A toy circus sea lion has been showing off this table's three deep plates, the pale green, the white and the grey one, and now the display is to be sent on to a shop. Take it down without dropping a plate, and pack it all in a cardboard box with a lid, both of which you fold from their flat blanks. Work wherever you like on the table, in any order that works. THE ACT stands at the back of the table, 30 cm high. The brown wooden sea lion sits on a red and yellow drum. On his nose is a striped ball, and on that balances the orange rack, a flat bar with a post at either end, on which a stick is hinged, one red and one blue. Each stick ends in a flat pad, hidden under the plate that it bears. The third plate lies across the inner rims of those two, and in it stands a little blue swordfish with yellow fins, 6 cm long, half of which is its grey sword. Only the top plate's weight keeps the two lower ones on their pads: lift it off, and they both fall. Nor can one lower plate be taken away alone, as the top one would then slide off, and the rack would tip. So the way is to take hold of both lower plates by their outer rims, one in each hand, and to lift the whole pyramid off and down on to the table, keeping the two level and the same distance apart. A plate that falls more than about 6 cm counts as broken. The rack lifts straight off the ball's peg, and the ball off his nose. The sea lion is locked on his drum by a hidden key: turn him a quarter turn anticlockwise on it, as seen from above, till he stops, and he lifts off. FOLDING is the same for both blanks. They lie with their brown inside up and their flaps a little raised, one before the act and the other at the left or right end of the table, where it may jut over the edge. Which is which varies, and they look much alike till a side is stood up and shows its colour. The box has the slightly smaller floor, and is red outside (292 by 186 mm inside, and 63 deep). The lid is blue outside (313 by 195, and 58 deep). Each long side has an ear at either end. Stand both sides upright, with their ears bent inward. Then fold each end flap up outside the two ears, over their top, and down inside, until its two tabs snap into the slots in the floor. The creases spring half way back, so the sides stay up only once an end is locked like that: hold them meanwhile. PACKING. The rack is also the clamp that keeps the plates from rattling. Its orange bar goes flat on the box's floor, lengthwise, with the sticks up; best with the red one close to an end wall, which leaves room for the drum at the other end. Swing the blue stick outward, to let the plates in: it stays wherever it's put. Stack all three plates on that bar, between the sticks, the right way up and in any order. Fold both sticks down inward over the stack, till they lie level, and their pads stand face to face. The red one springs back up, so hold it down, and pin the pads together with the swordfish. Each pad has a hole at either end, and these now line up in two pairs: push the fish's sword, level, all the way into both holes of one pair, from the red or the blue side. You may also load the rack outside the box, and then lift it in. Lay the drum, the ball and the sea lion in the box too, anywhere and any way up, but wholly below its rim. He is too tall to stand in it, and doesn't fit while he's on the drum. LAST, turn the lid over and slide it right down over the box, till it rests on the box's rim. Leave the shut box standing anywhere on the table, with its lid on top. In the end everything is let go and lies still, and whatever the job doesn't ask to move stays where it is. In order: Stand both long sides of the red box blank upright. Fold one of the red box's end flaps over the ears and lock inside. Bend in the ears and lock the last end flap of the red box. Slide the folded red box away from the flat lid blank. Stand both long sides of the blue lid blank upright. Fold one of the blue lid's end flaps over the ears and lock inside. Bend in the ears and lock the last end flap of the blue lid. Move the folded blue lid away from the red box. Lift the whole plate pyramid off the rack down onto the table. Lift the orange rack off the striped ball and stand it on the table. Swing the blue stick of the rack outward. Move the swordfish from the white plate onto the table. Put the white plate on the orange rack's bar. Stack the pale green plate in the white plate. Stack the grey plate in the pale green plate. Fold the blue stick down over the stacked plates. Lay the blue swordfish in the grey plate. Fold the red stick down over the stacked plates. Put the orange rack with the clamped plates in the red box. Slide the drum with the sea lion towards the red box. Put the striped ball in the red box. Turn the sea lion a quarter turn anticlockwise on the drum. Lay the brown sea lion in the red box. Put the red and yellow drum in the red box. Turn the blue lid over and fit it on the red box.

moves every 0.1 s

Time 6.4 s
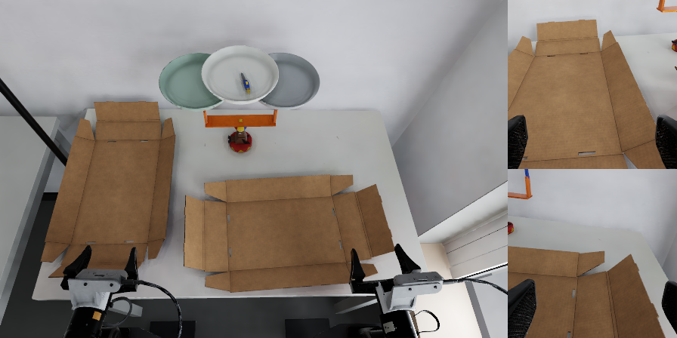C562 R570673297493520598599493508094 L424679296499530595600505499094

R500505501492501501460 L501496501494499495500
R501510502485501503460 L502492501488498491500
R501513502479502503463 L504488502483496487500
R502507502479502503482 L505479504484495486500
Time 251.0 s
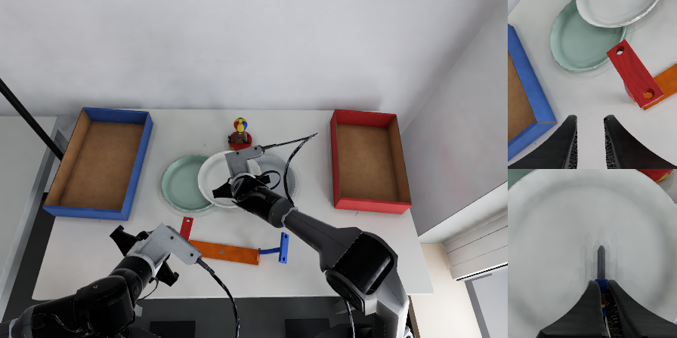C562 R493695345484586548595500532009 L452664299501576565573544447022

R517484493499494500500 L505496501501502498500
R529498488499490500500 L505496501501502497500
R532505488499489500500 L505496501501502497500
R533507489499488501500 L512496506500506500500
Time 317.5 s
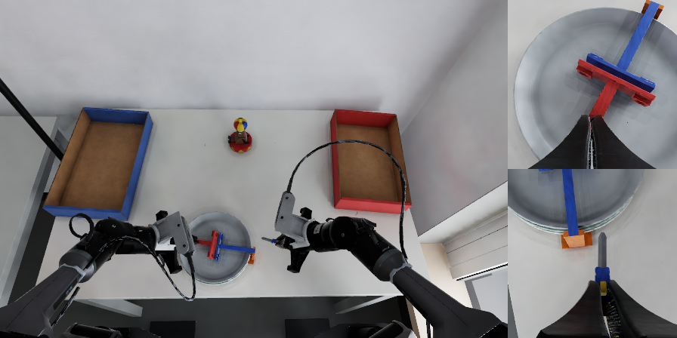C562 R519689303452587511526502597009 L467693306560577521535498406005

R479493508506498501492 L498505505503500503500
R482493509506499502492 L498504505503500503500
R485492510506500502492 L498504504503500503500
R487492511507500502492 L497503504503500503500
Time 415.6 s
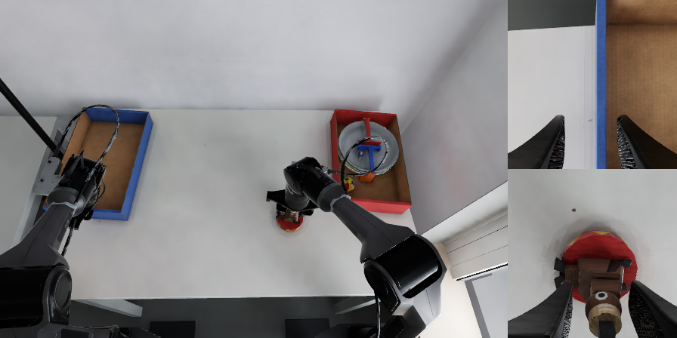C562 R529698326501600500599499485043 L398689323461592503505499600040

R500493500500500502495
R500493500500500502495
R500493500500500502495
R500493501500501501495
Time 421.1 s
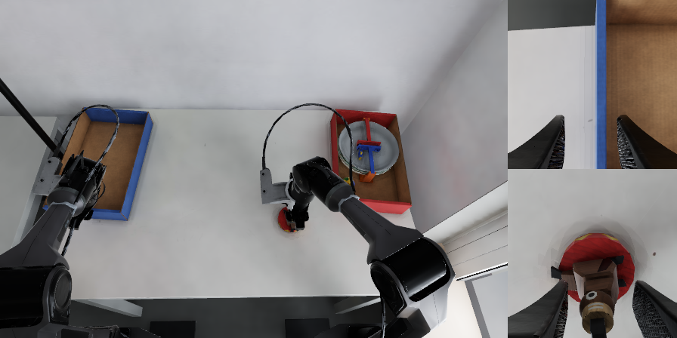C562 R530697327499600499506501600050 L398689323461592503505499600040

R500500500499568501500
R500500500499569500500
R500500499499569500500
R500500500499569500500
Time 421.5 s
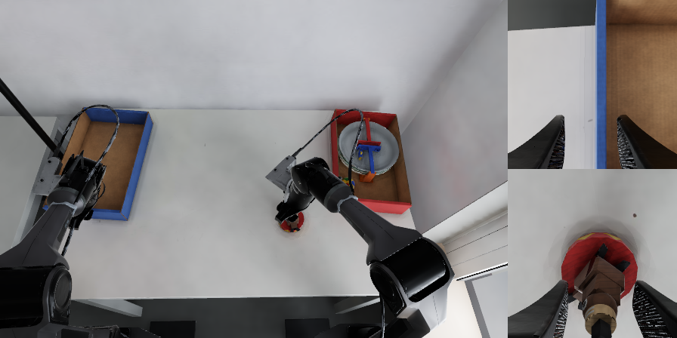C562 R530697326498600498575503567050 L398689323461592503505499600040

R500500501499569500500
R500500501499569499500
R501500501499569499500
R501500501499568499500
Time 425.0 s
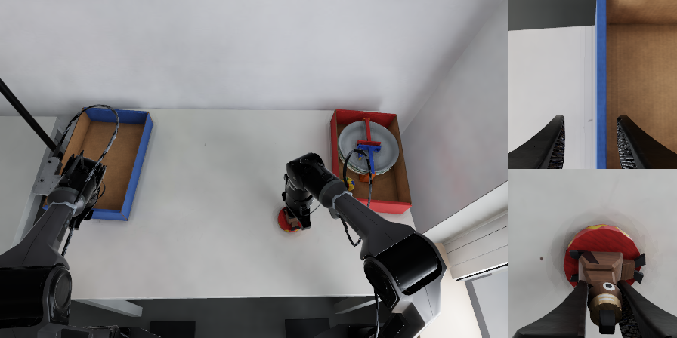C562 R528697326497600500526501403024 L398689323461592503506499600040

R507510494497441495500
R507510494497434496500
R506510494497432496500
R506510494497432497500
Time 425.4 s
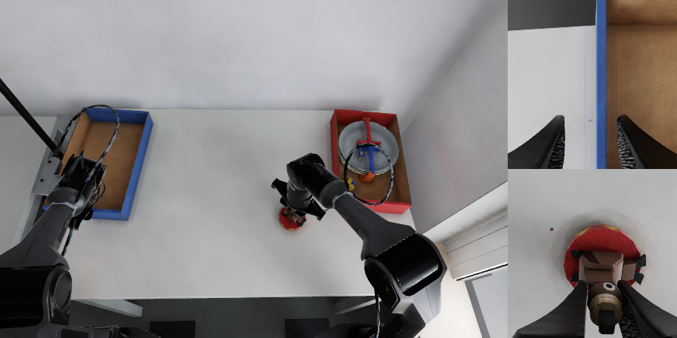C562 R529697327498600499579501439024 L398689323461592503506499600039

R505511493497432497500
R505510493498432497500
R505510492497453496500
R505510491497474496500
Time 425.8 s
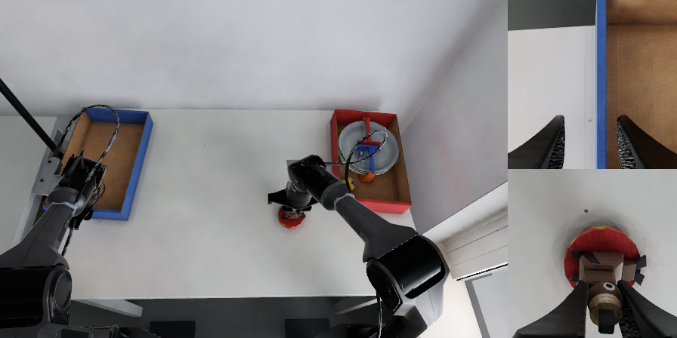C562 R530697327498600500600502506024 L398689323461592503506499600039

R505510491496494496500
R505510491496503496500
R503505495499504498500
R500499499501503499500
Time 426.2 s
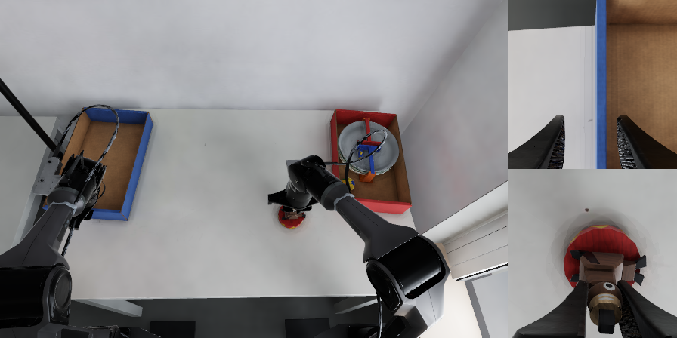C562 R530697327498600500600502506024 L398689323461592503506499600039

hold
R501501498
R501501498
R501501498
R501501498
R501501498
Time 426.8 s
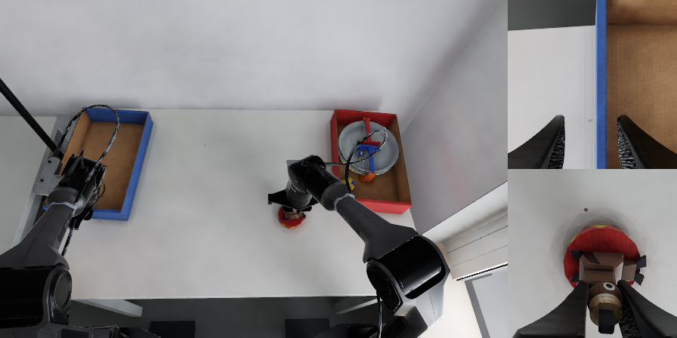C562 R530697327498600500600502504024 L398689323461592503506499600039

R501501498
R501501498
R501501498
R501501498
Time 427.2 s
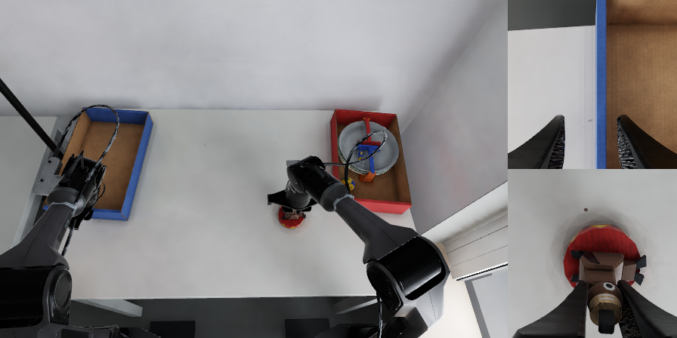C562 R530697327499600501600501505024 L398689323461592503506499600039

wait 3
R501499498
R502497497498500499500
R502493497
R502489497
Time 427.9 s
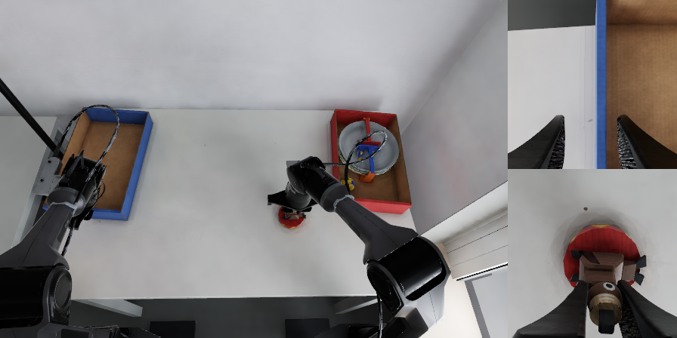C562 R530697326499600500600501505024 L398689323461592503506499600039

R501481498500499500500
R500473500502499501500
R499475502503500502500
R500481504503500502500
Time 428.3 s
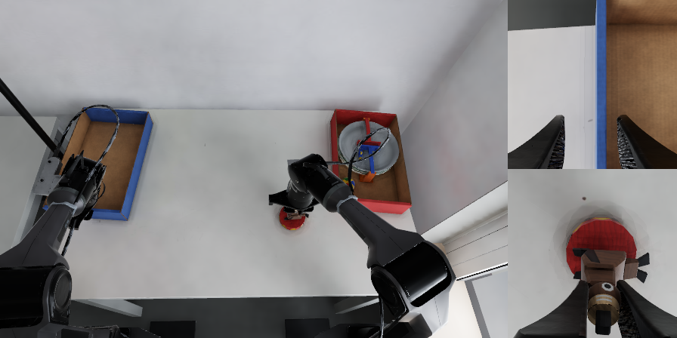C562 R530693325500600499600500505023 L398689323461592503506499600039

R499488505
R499491505
R499491506
R499491506
R499491505
R498491505
R498491505
R499491506
R499491506
R499491505
R499491505
R509472509507501503505
R520454513512503504500
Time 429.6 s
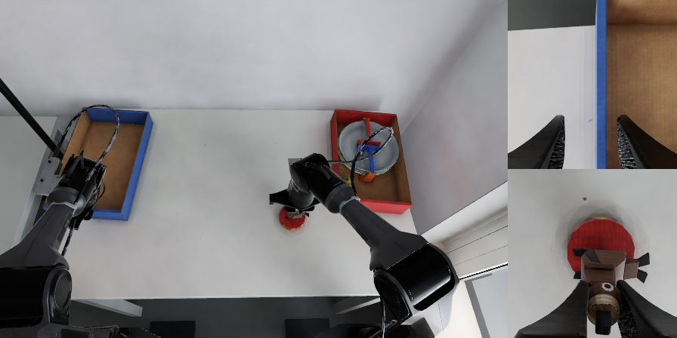C562 R530691325499600500600501506023 L398689323461592503506499600039

R532455516511504503500
R541467519509505501500
R542479519507505500500
R543486520505505499500
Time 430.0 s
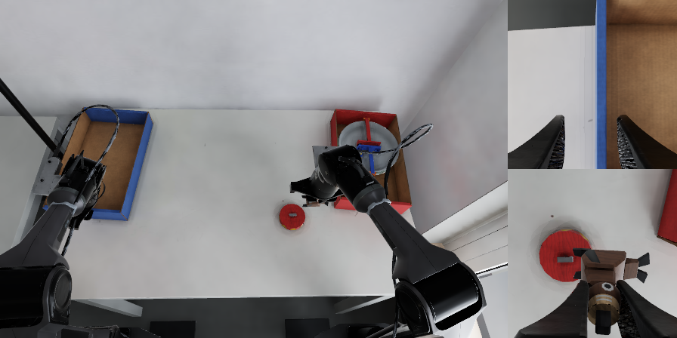C562 R543681329498600509600502500023 L398689323461592503506499600039

R544490519504505499500
R545492519503505498500
R545492519504504498500
R545492520504504499500
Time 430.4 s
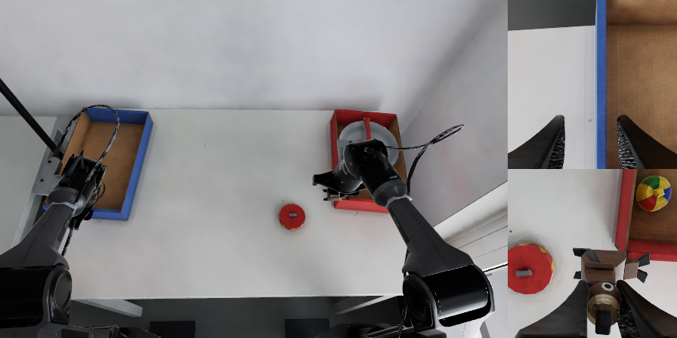C562 R555680332500600510600501496023 L398689323461592503506499600039

R545492521504504499500
R545492522506505499500
R545494523506505499500
R546495523507505499500
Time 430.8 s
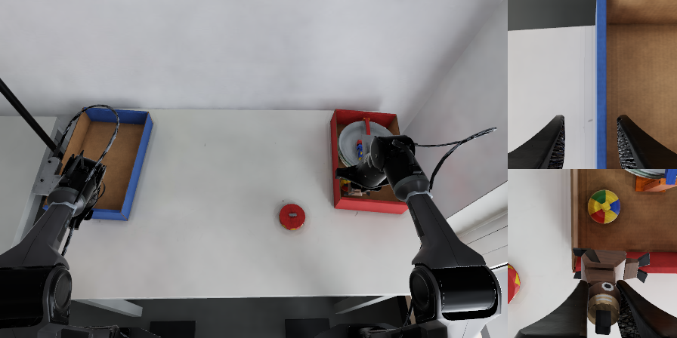C562 R570679336501599511599500490023 L398689323461592503506499600039

R546494525508504499500
R547493526508504499500
R546493526508504499500
R532493521508503500500
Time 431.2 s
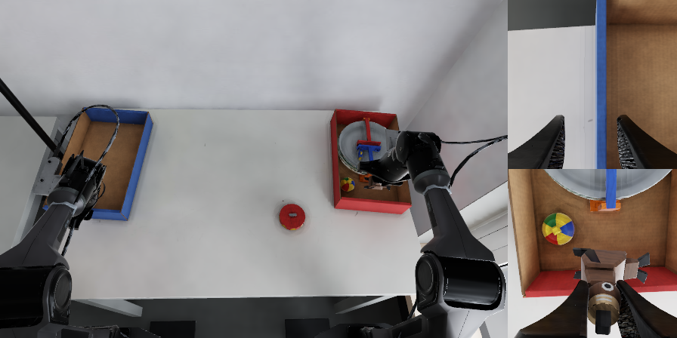C562 R584680341503599514599499485023 L398689323461592503506499600039

R526500519507502500500
R523504519506501500500
R523507519505501500500
R522506518505501500500
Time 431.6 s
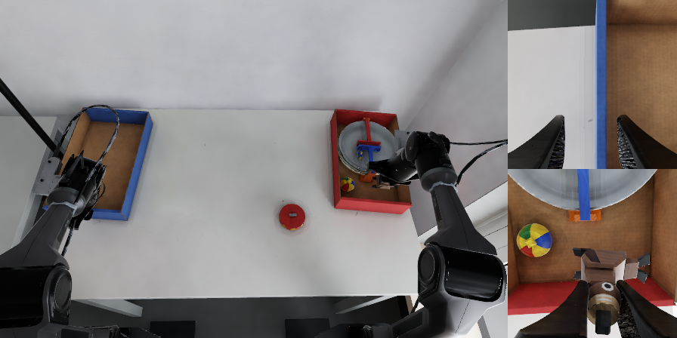C562 R589683343503599515599499485023 L398689323461592503506499600039

R519502517506501500500
R515497516507501500500
R511497514507501500500
R509499513506501500500
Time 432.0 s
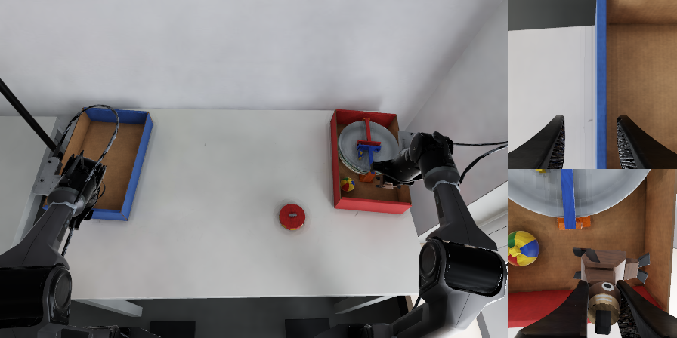C562 R593686344503599516599499485023 L398689323461592503506499600039

R507501512505501500500
R507503511505501500500
R507504510505501500500
R507503510505501500500
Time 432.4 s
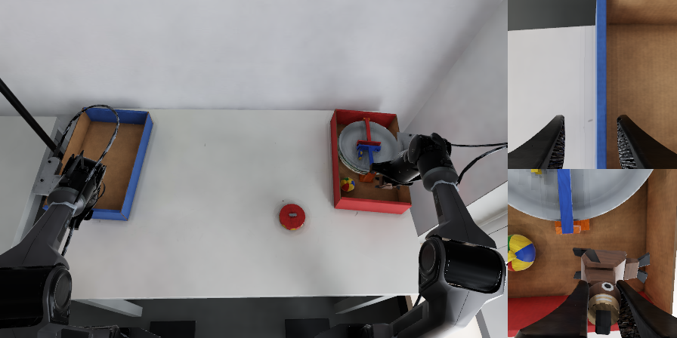C562 R593688345503599516599499485023 L398689323461592503506499600039

R507500510505501500500
R506497510505501500500
R506495510505501500500
R506495509505501501500
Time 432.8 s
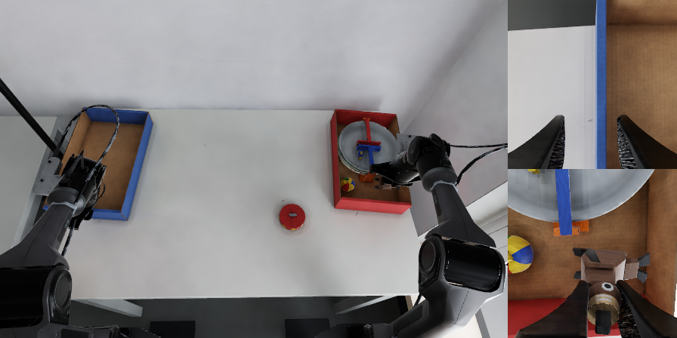C562 R594689345504599516599499485023 L398689323461592503506499600039

R506495509505501501500
R506495509504502500500
R505494509505502500500
R505494509505502500500
R505494509505501500500
R505494510505501500500
R505494510505502500500
R505494510505502500500
R505494510505502500500
R506494511509502499500
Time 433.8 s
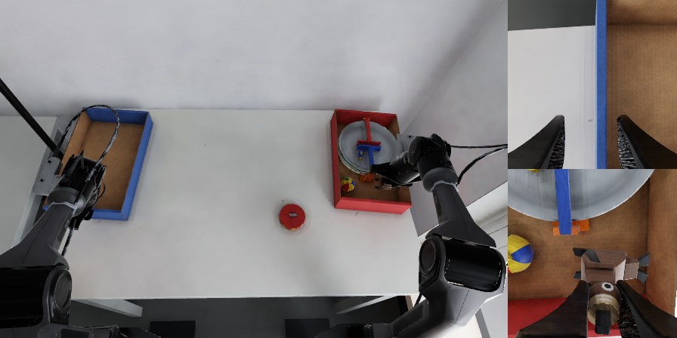C562 R594689345503599516599499486023 L398689323461592503506499600039

R507495512513503499500
R507496511516503498500
R507493510518504498500
R508491511519504498500
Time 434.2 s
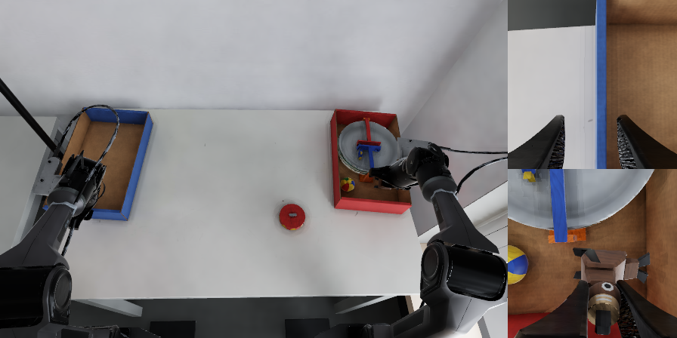C562 R594692346505596527599499484023 L398689323461592503506499600039

R508491512520504498500
R508491513520504498500
R508490514521504497500
R509492514524505496500
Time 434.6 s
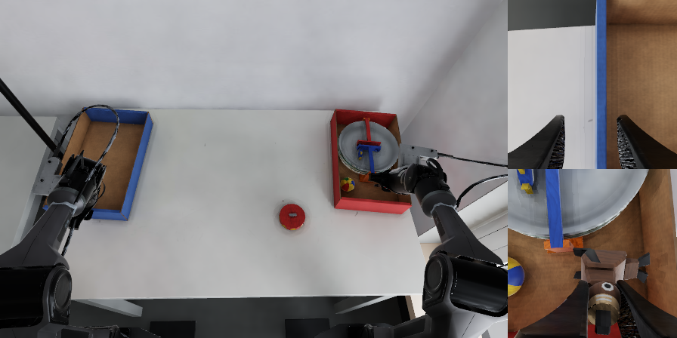C562 R595694346507591541598500482023 L398689323461592503506499600039

R510493514528506495500
R510500515528505495500
R510504516527504495500
R509501516520502496500
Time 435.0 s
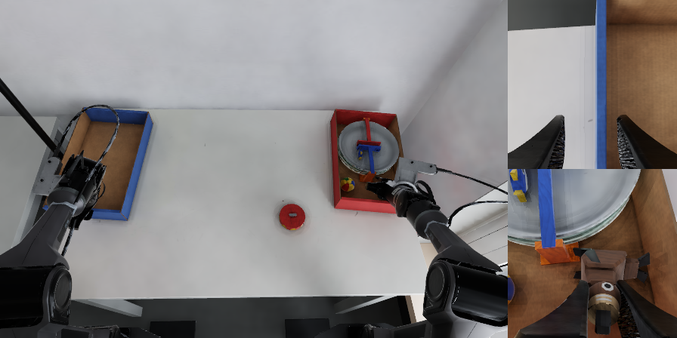C562 R596699346512580558598501478023 L398689323461592503506499600039

R509499515514502497500
R508495514510502498514
R508492513508501498514
R508490512508501498508
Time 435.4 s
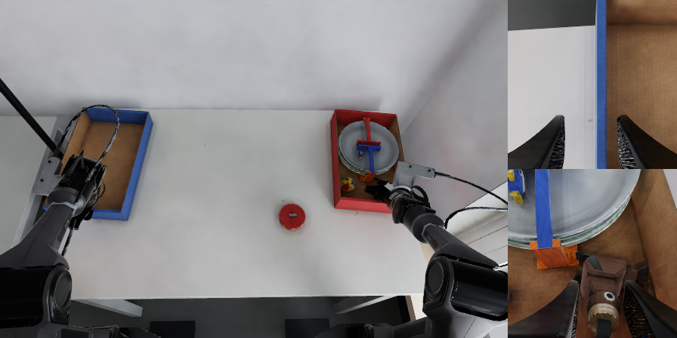C562 R596701347513578562597501478035 L398689323461592503506499600039

R507490512507501498500
R507490512507502499500
R507490511507502499500
R507468513508501498500
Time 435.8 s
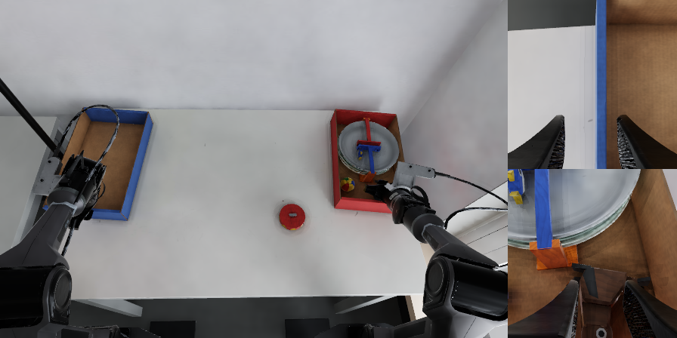C562 R596701347513577562598501478035 L398689323461592503506499600039

R508447515508501498500
R503441513501500499500
R498444511494499501500
R483463503491495501540
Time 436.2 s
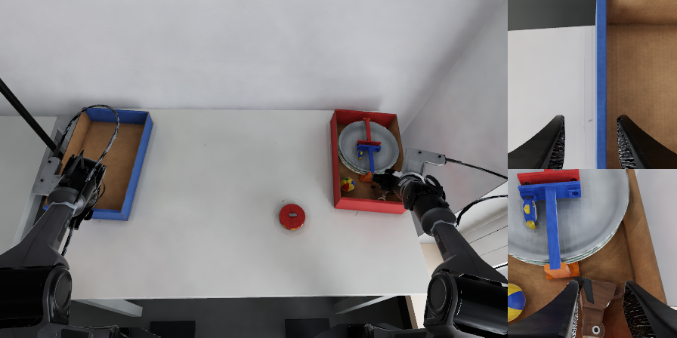C562 R596688348512582557598501478043 L398689323461592503506499600039

R469476498492491500540
R463484497495488499540
R461486498496487498524
R461487498496487498511
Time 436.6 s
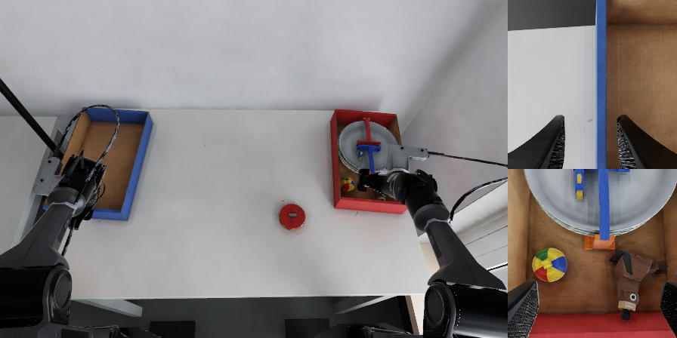C562 R583686343505589546600499491092 L398689323461592503506499600039

R461488498496487498500
R461490497495487498500
R460492497495486498500
R461494496495487498500
